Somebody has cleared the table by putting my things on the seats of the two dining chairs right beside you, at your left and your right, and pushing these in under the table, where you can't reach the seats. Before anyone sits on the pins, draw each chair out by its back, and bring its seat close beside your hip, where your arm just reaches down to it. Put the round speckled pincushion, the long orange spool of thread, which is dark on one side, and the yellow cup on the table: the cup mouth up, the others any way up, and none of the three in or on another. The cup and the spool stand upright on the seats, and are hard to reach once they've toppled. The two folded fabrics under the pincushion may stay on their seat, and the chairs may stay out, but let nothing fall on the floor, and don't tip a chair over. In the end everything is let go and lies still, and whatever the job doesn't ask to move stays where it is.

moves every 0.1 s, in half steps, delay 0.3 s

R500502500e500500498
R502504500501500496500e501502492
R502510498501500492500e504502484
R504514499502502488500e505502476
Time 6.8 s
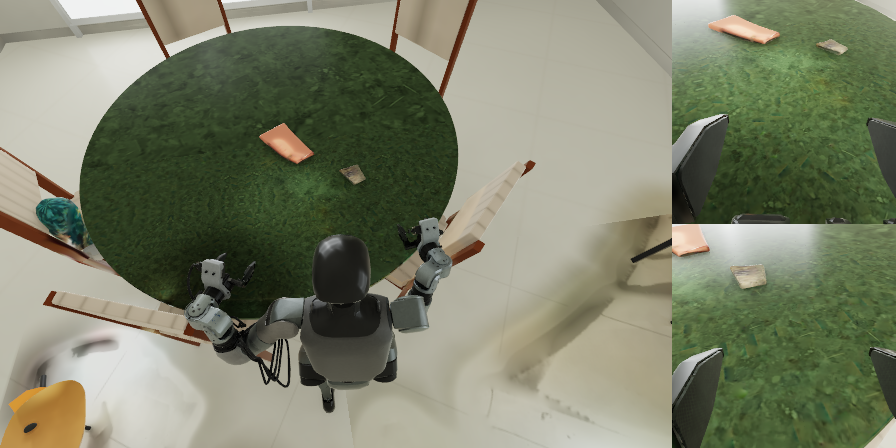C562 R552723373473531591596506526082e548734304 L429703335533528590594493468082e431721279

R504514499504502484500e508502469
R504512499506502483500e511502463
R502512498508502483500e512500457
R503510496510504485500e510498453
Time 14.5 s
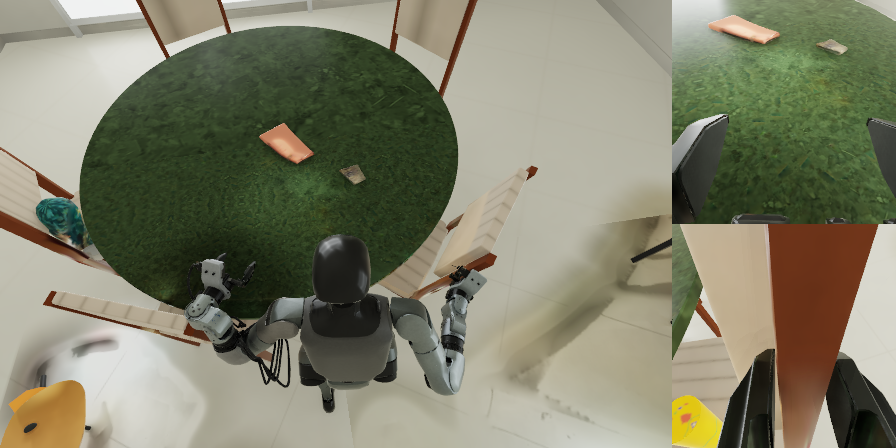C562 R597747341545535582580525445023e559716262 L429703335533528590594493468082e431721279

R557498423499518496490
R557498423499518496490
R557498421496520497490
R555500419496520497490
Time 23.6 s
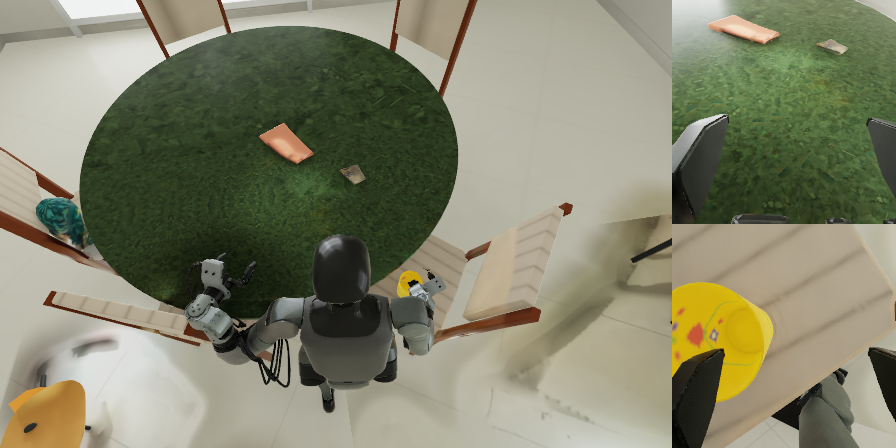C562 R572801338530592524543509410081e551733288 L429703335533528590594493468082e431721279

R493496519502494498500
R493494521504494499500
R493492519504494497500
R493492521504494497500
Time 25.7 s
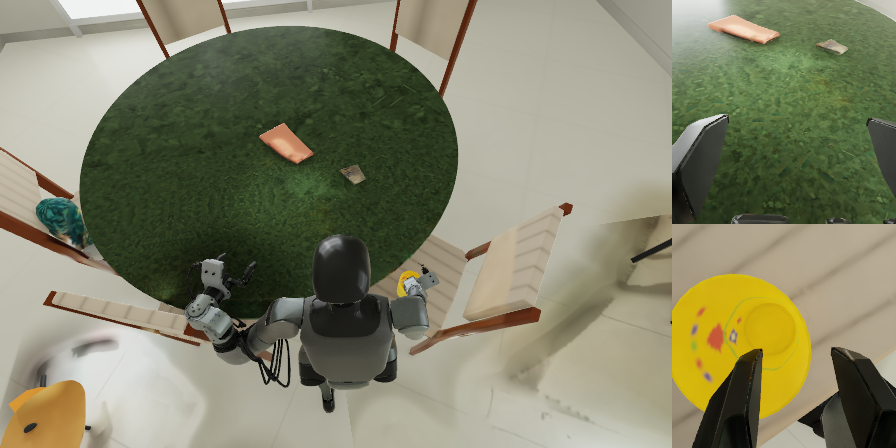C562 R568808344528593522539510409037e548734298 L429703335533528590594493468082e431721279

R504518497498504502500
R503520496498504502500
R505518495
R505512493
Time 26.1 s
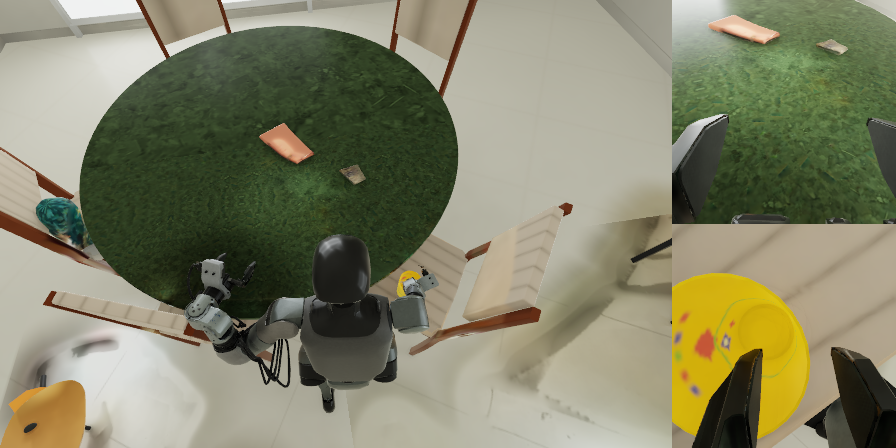C562 R568811344528594521536510407037e548734303 L429703335533528590594493468082e431721279

R505506493
R504502499
hold
hold
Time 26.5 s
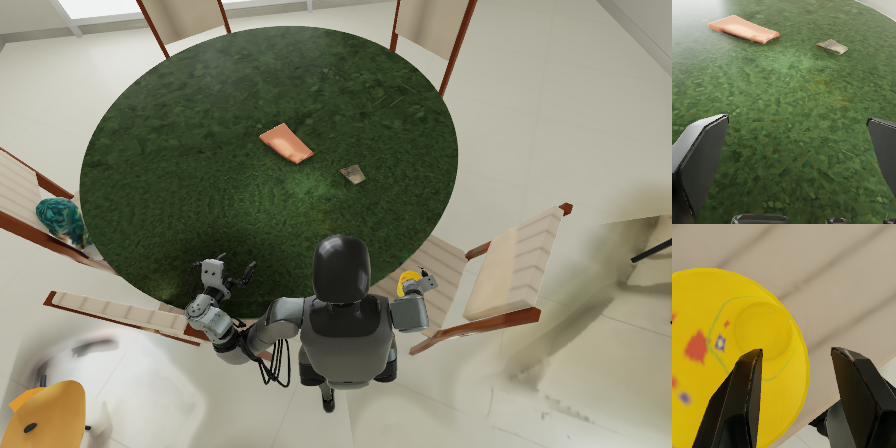C562 R568814343528594520535509407037e548733307 L429703335533528590594493468082e431721279

R504498501
hold
hold
hold
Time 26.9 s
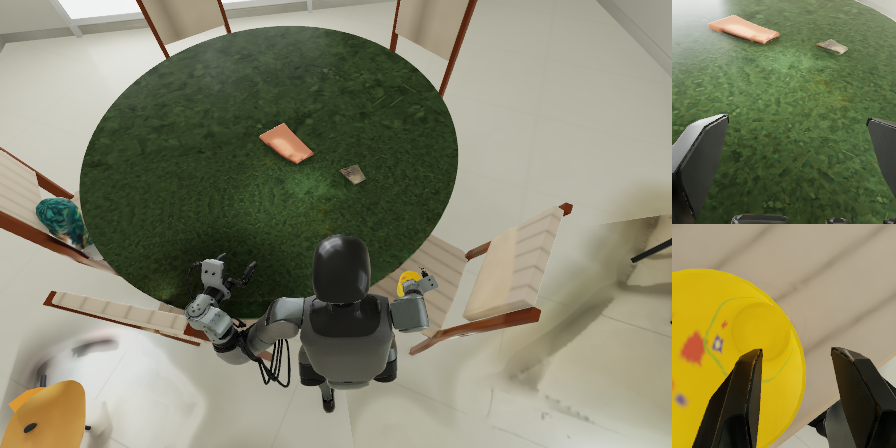C562 R569814343528594520535509407037e548733307 L429703335533528590594493468082e431721279

hold
R500502498500502502462
R500502498500502502462
R500502498500502500477
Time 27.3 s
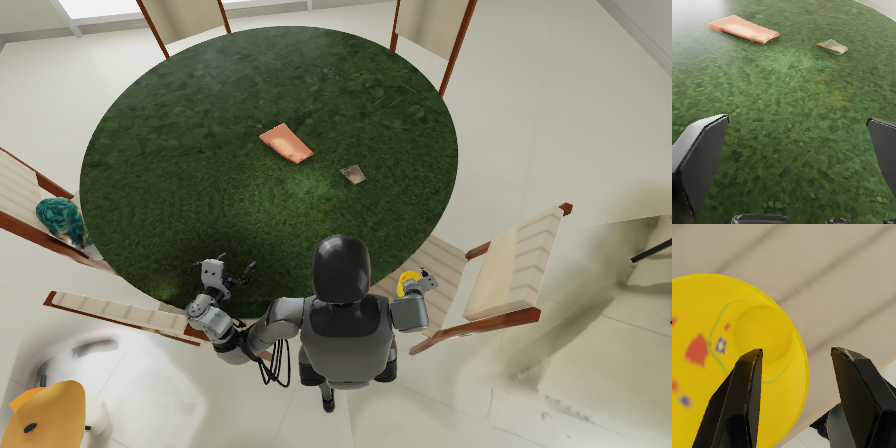C562 R569814344528594520535510407037e548733307 L429703335533528590594493468082e431721279

hold
hold
hold
R507456507497496504496
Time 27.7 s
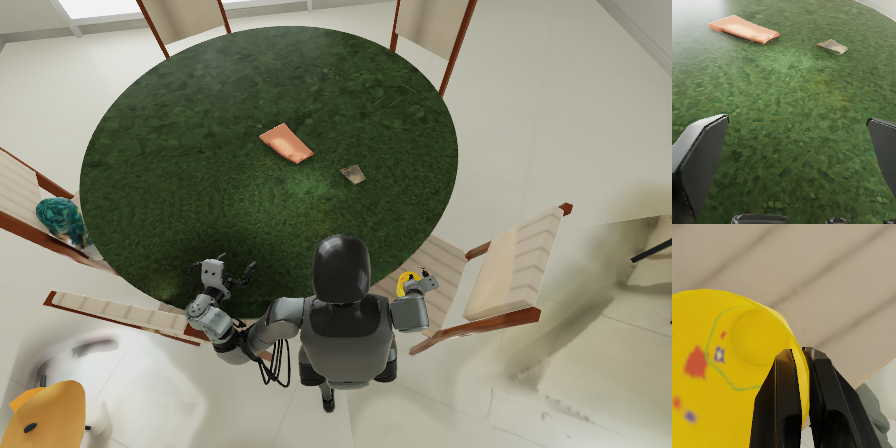C562 R569814343528594520534509407004e548733307 L429703335533528590594493468082e431721279

R518412517495494507496
R512418530501492508496
R503448537507494505496
R498486514
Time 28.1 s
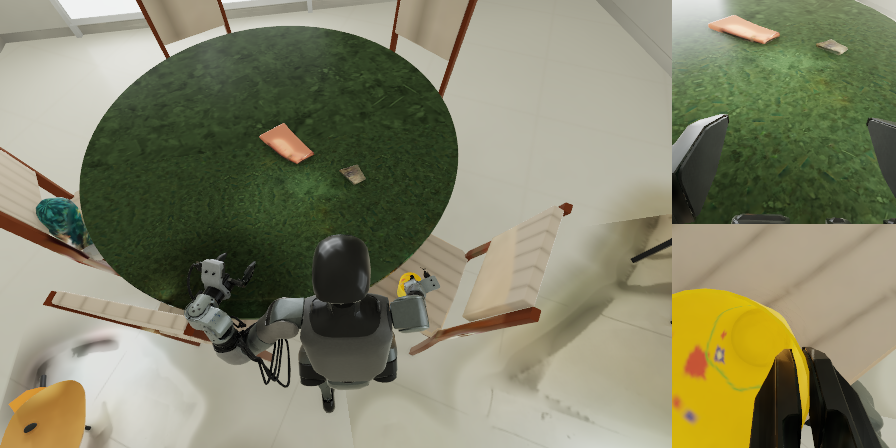C562 R570811341528595517534506406004e549733305 L429703335533528590594493468082e431721279

R505494507
R505494505
R506494503
R503496504
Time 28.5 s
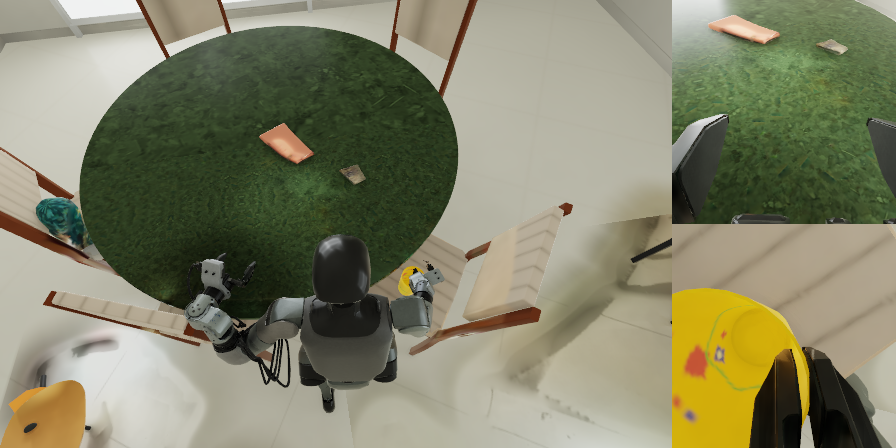C562 R571804345524595519537509408004e551733300 L429703335533528590594493468082e431721279

R504498503
hold
hold
hold
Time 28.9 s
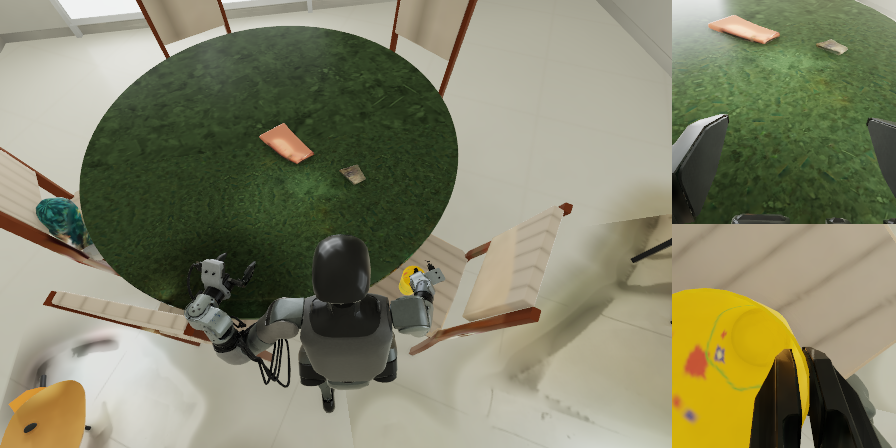C562 R571803345524595519537509407004e552733300 L429703335533528590594493468082e431721279

hold
R528472520498498500496
R557444542498496500496
R574420552496494499496
R567416545496494501496
R559412538496494501496
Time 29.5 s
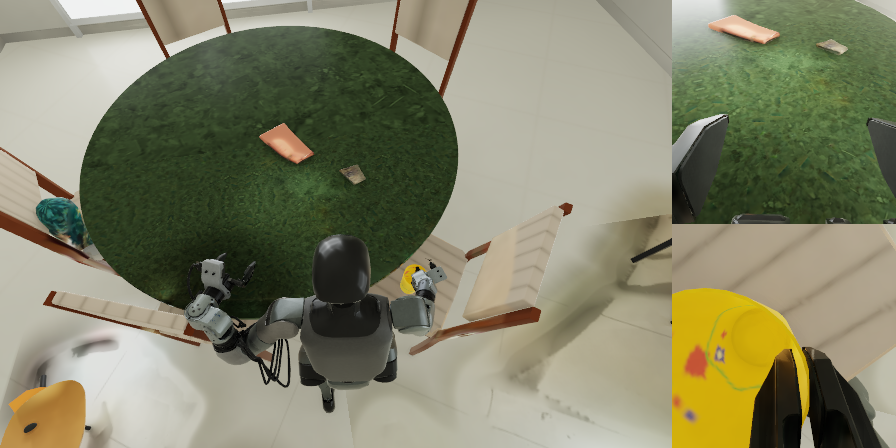C562 R575800348525595519538509408004e554732301 L429703335533528590595493468082e431721279

R557408538496494501496
R552402537498494502496
R550398533498494502496
R540394530500494500496
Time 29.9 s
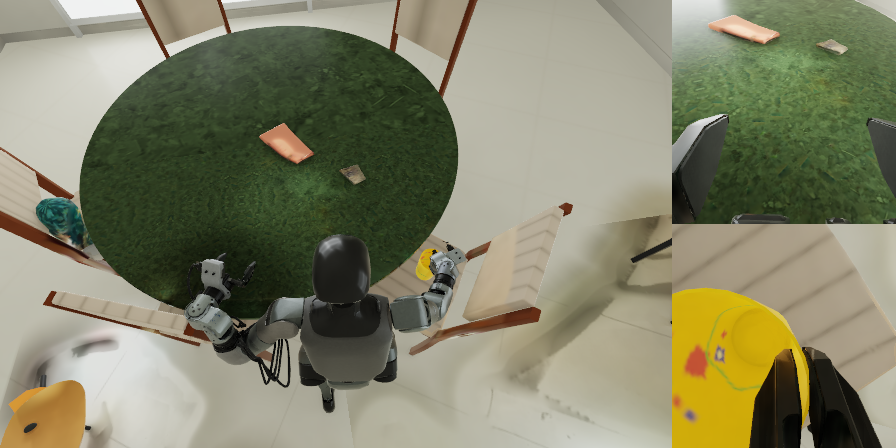C562 R588785357526595519541507409004e563725309 L429703335533528590595493468082e431721279

R536388529500492500496
R524386531502492498496
R520384531502492498496
R506386531502490498496
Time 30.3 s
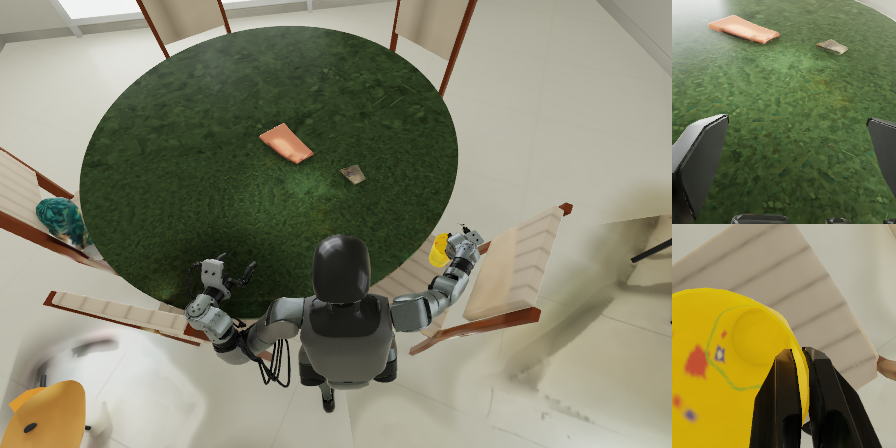C562 R597766364526594520545506411004e569714317 L429703335533528590595493468082e431721279

R502382531503488496496
R486398532502486498496
R477412533502484498496
R467438532500486498496
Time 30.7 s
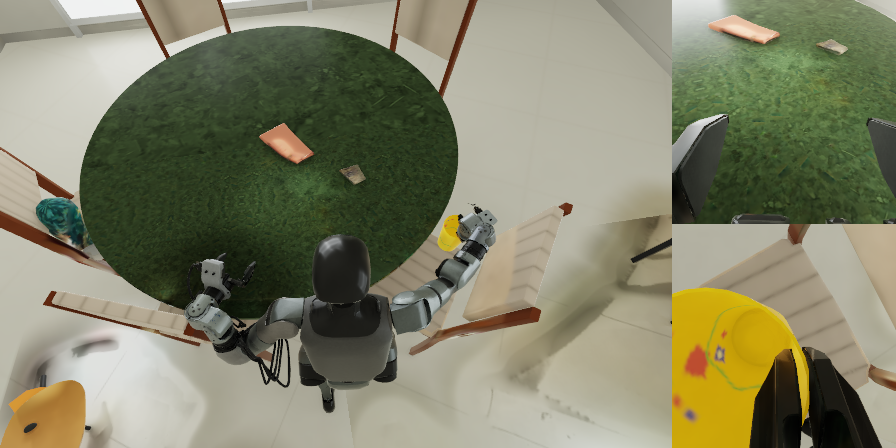C562 R600744371527593524550508414004e571701323 L429703335533528590595493468082e431721279

R466456528498488498496
R451472534498488500496
R440478538498486500496
R438486540498486500497
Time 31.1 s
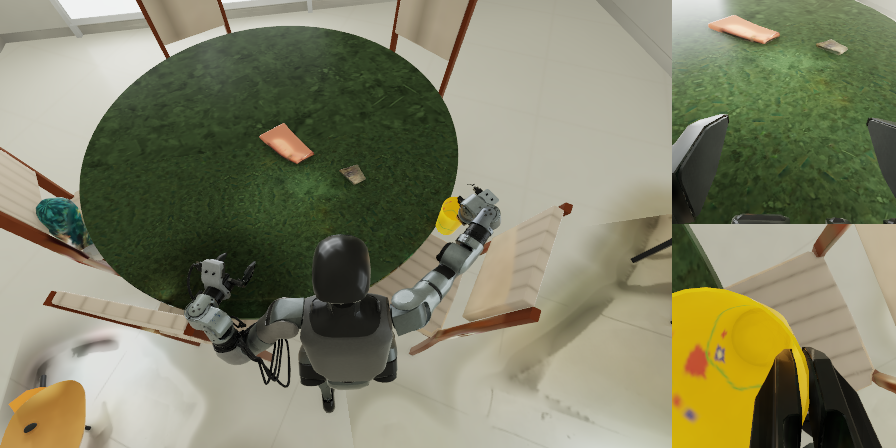C562 R595729378524592530558511419004e569690329 L429703335533528590595493468082e431721279

R438490540500488500496
R436498538498490500496
R430506539498488500496
R456500526498494498497
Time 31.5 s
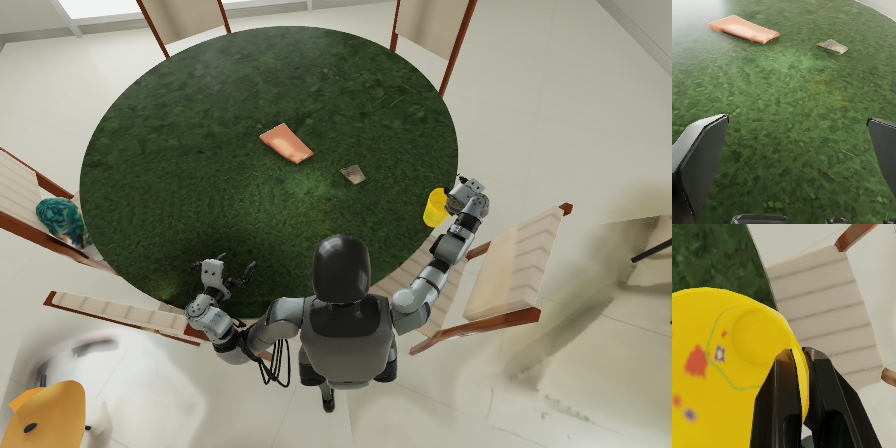C562 R584726386520593531565511425004e564687333 L429703335533528590595493468082e431721279

R463506521498494498497
R465508518
R457512520498494498497
R461504521502494498497
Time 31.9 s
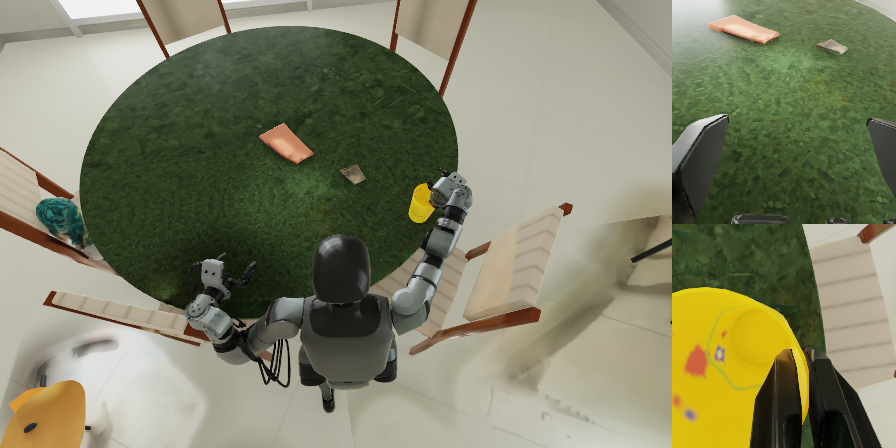C562 R574728390518594530568510428004e559686337 L429703335533528590595493468082e431721279

R469502518
R476500515503496496497
R482496514
R489498509
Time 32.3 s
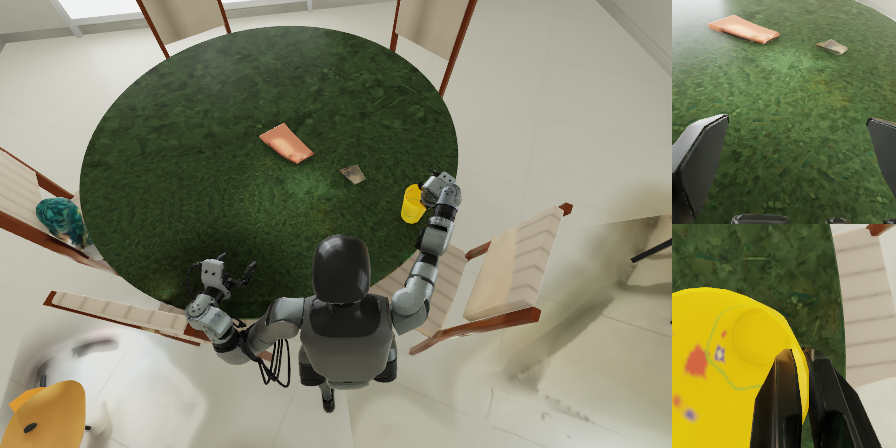C562 R567731392516594529571509430004e556688338 L429703335533528590595493468082e431721279

R495504505
R495504507e498498502
R493506509e496496501
R493506505e496494501
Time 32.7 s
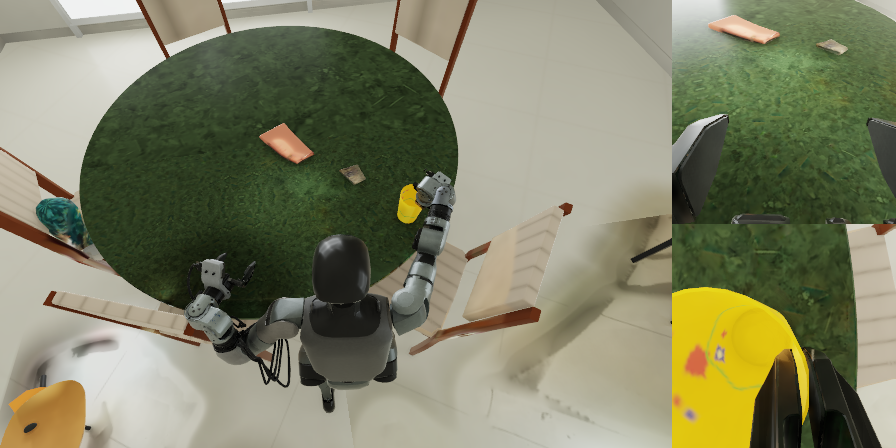C562 R566733393517594529571509430004e555689339 L429703335533528590595493468082e431721279

R496506501
R494506501e494494503
R494506499e491492505
R494506499
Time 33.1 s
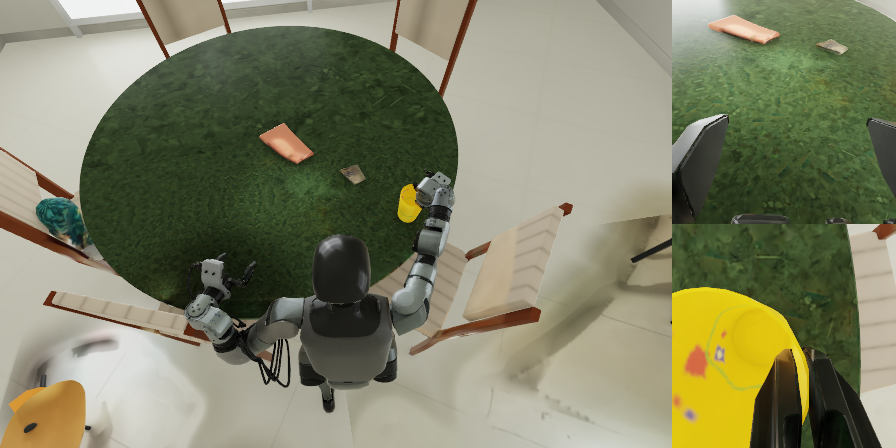C562 R566733394518593531571510430004e555690339 L429703335533528590595493468082e431721279

R494504499e494494503
R494506499
R494504499
R494504499
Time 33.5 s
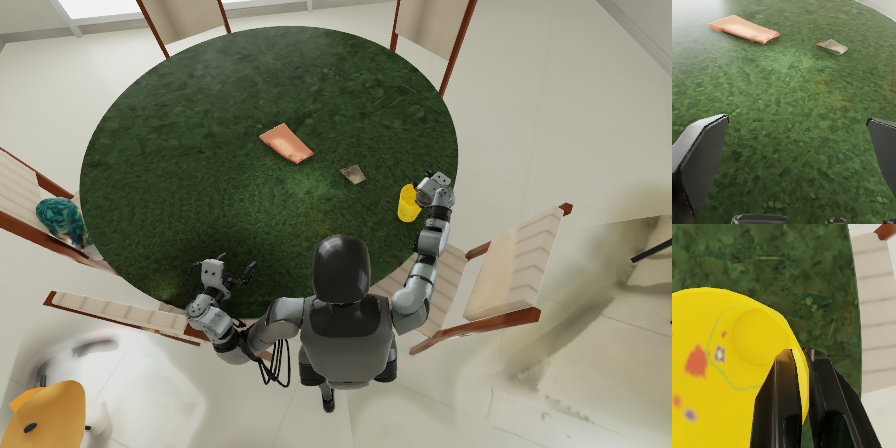C562 R566733394518593531571510430004e555690339 L429703335533528590595493468082e431721279

R494504499
R494504499
R494506499
R496506497
R496504497
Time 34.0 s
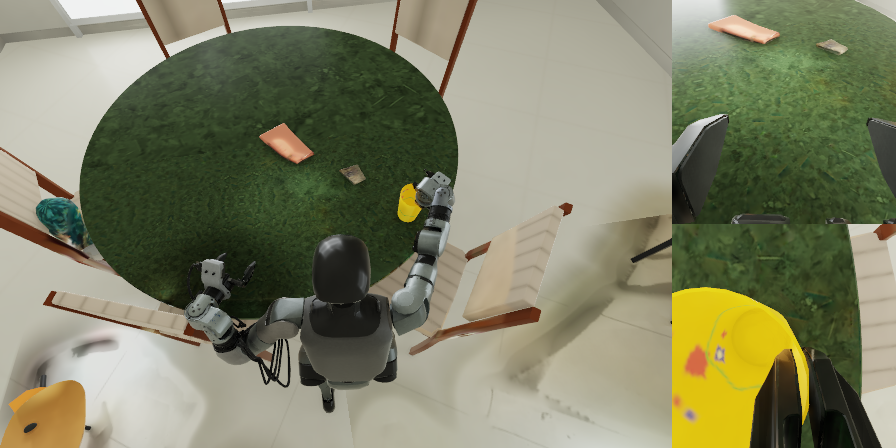C562 R566733394518593531571510430004e555690339 L429703335533528590595493468082e431721279

R498502500498500500540e498492502
R504498501500500500540e498490502
R504494503500502500540
R503482506504502499540
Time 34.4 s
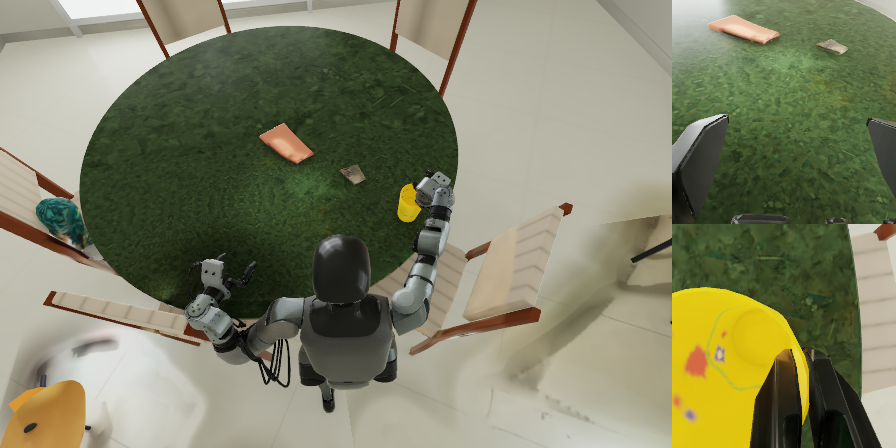C562 R566734394518594530571509430013e555690339 L429703335533528590595493468082e431721279

R504454503503498496535
R502422502504496499520
R496400501510488501506
R498402500512486502500e507452491
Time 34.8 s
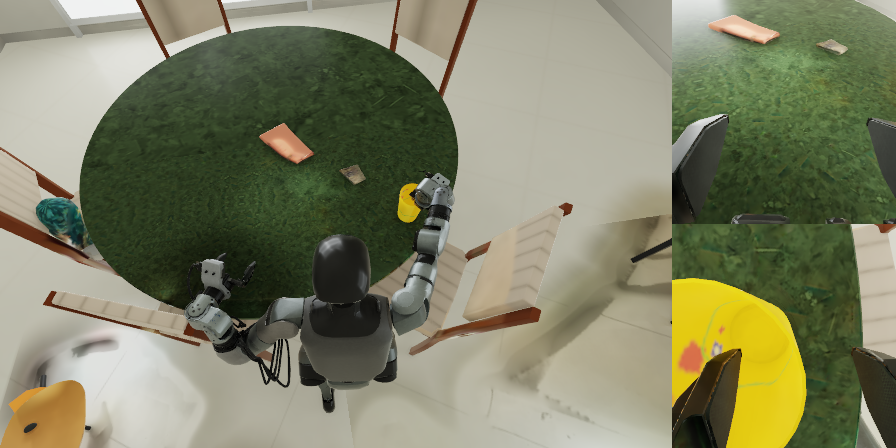C562 R566734394517594529571509430068e555688339 L429703335533528590595493468082e431721279

R498434502512488502500
R497462504508494501500
R498486502
R499486504
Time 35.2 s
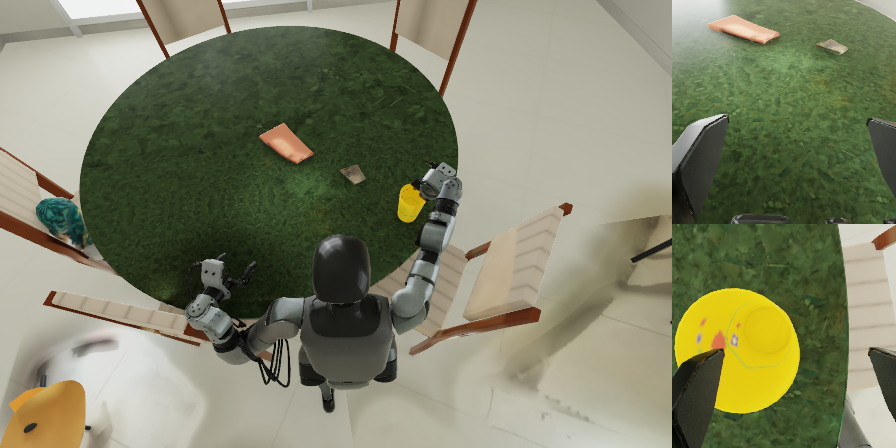C562 R566720394516593534574512434081e555681338 L429703335533528590595493468082e431721279

R499486504
R499488504
R499490504
R497492504
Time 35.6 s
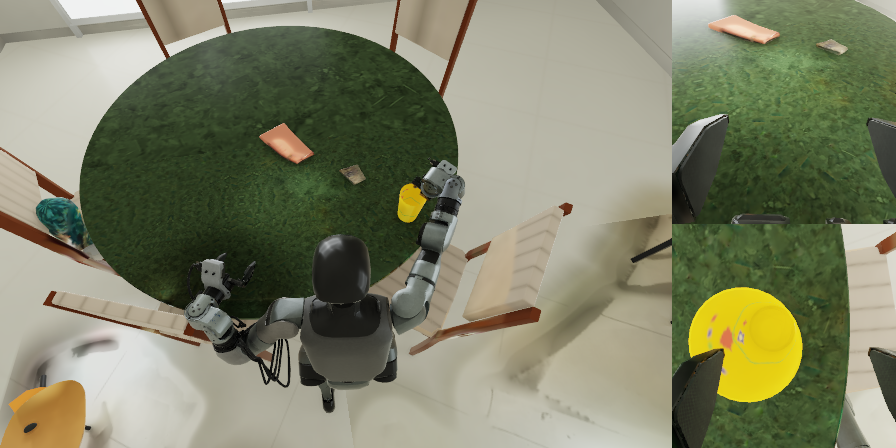C562 R566718394515592536575513435081e556680338 L429703335533528590595493468082e431721279

R500494502
hold
hold
hold
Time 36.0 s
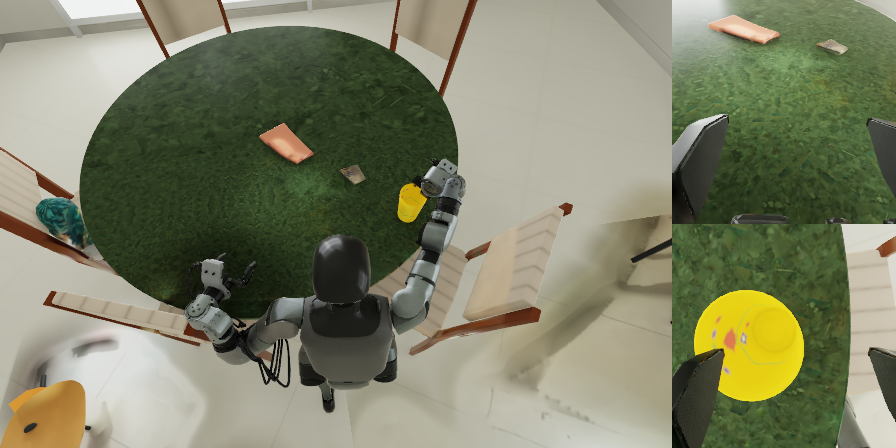C562 R566717394515592537575514436081e556680338 L429703335533528590595493468082e431721279

hold
hold
hold
L500502500e500500500
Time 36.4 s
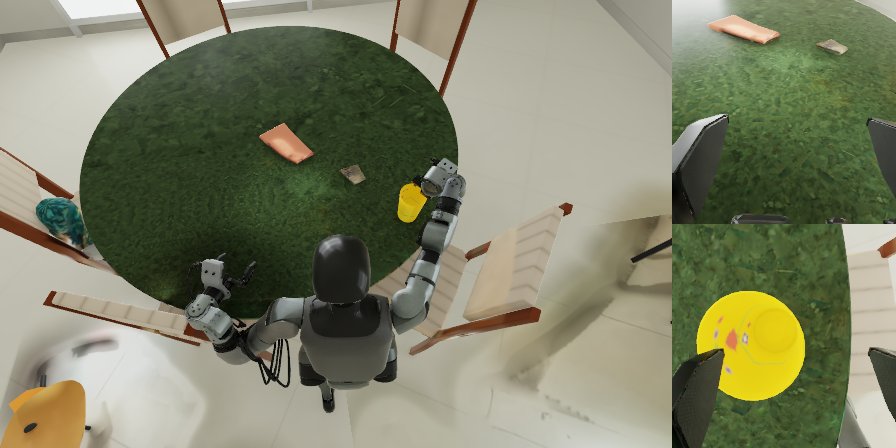C562 R566716394515592537575514436081e556679338 L429703335533528590595493468082e431721278

L496508503497498504500e503500496
L491518507493496507500e503500492
L487530510488494511500e506500487
L482540512486492512500e508502483
L480546513486490516500e513502480
L478552515485490518500e513502476
L478556517487490520500e516500472
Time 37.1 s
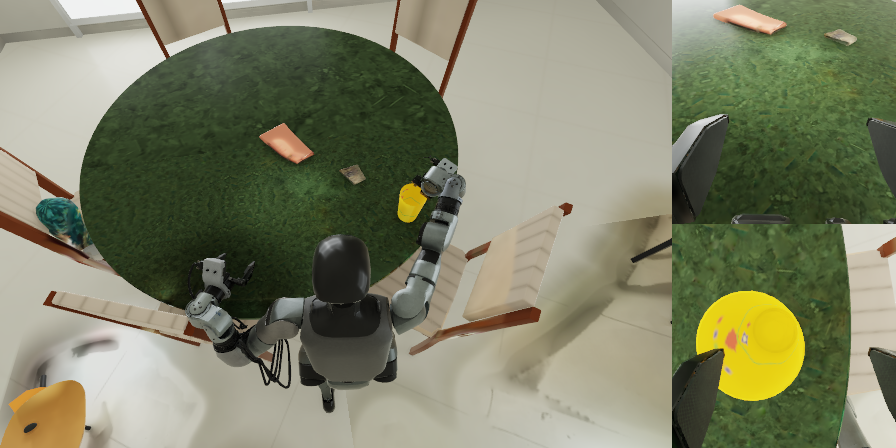C562 R566716394515592537575514436081e556679338 L428707336529534590595496471082e432721277

L480560515489490523500e518498468
L482562516491488521500e521498466
L486560514493488521500e523494465
L494556513495490520500e523492463
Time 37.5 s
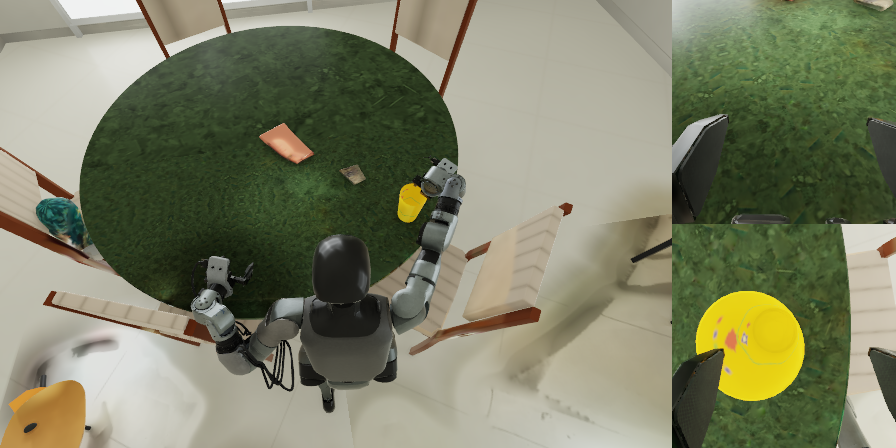C562 R566716394515592537575514436081e556679338 L424716339519544588597503477082e434721273

L501552510500490516500e527490461
L505548507506486513500e532488460
L508544503511482510500e534486458
L510534499515478506500e536482460
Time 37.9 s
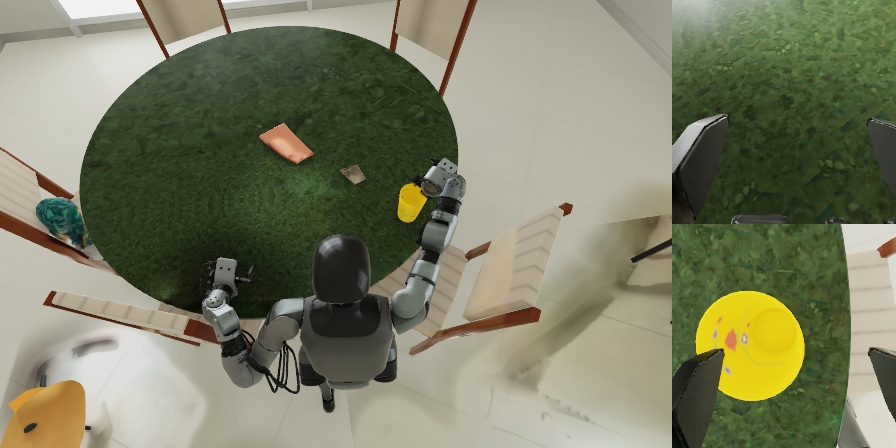C562 R566716394515592537575514436081e556679338 L420728340505551586598514486082e438720266

L511526495518474502500e535480462
L510518487521468497500e537476463
L509512479521462493500e539474465
L504506468523456491500e543470465
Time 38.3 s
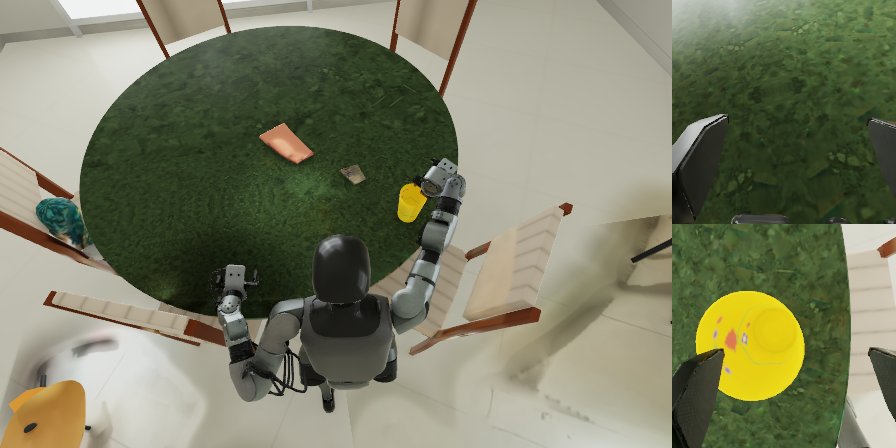C562 R566716394515592537575514436081e556679338 L420737339489547587598520502082e445716258

L498500457524450489500e542470469
L493496449522446487500e544468472
L488494438520440487500e544468476
L485494429518436484500e541466479
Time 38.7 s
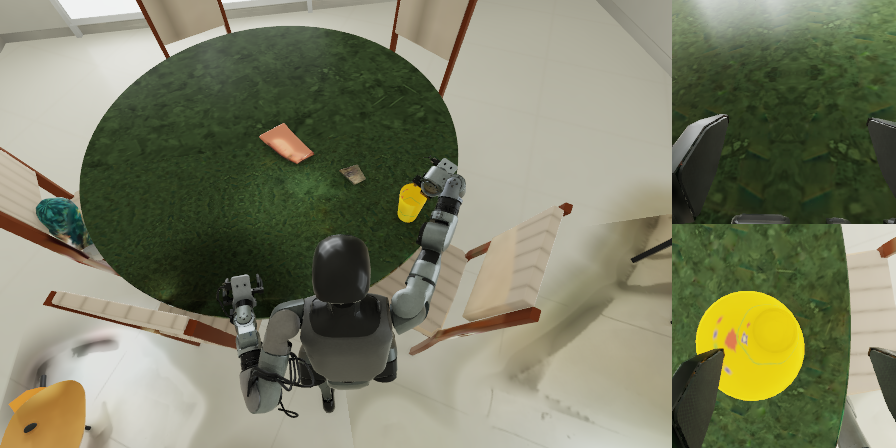C562 R566716394515592537575514436081e556679338 L420740334470540587595516525082e451712252

L485494419516434484500e541466481
L487496414514434484500e540468485
L490496410512434485500e538468489
L494498410510438487500e533470492
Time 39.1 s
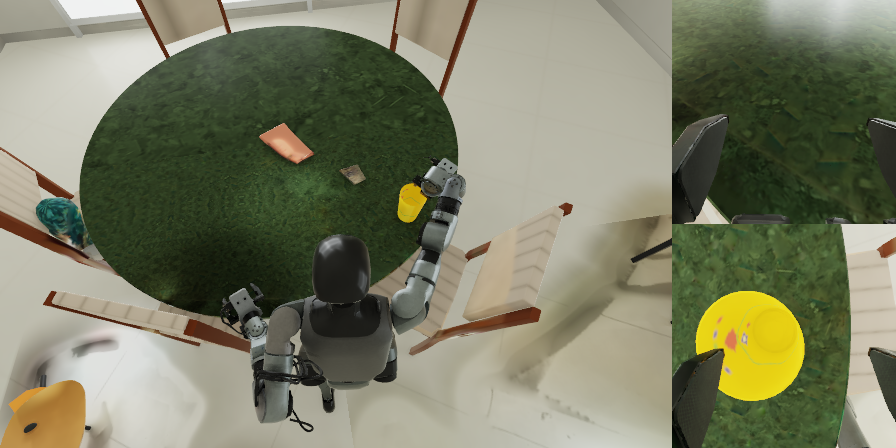C562 R566716394515592537575514436081e556679338 L418741322443536574580506559082e459706248

L500498413508442487500e531472494
L503498418508446489500e529476496
L506500426506452489500e525480497
L508498441505460493500e520484499
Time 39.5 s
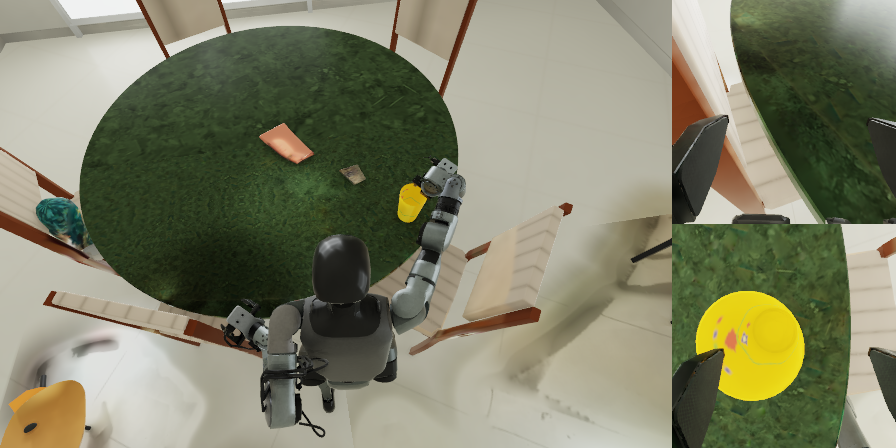C562 R566716394515592537575514436081e556679338 L416741306422538549552497585082e465701246

L508498453503470492500e516486498
L506496471503480496500e512490500
L502496484500490498500e508492499
L501496494
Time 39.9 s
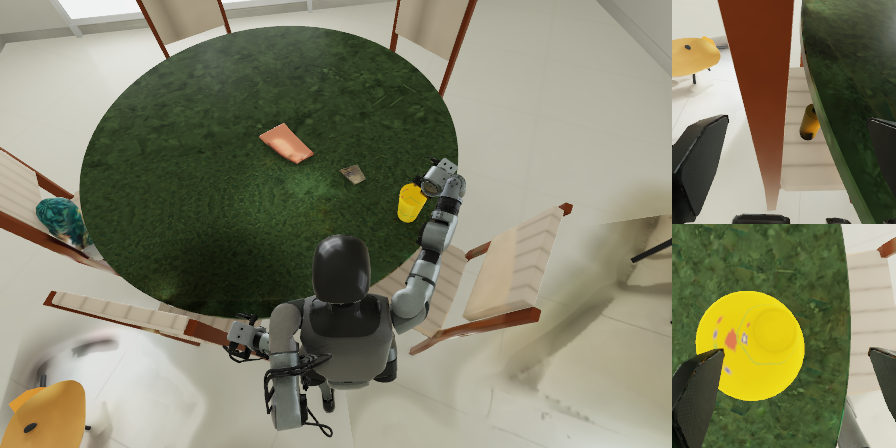C562 R566716394515592537575514436081e556679338 L417742294413542528527493596082e468698246

L501496496
L501496496
L501496496
hold
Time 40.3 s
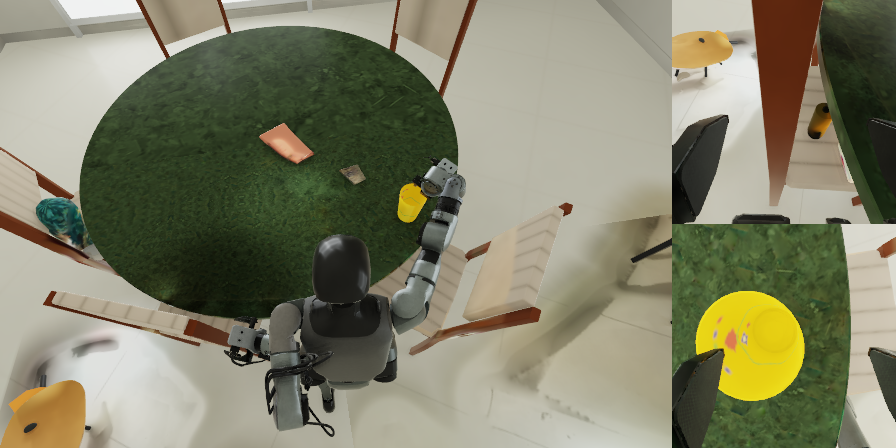C562 R566716394515592537575514436081e556679338 L417742292413543523522493597082e469697246

hold
hold
hold
hold
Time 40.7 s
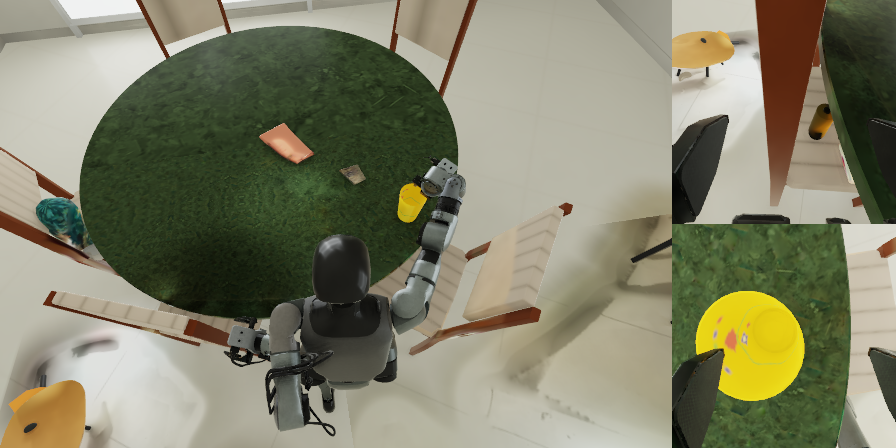C562 R566716394515592537575514436081e556679338 L417742291412543522521493597082e470697246

L492506501e494508501
L469518504497500504500e475528503
L434528509495498509500e453552508
L406528510494494513500e439564516
L397518504496488516500e442560523
L418506497498486512500e459542519
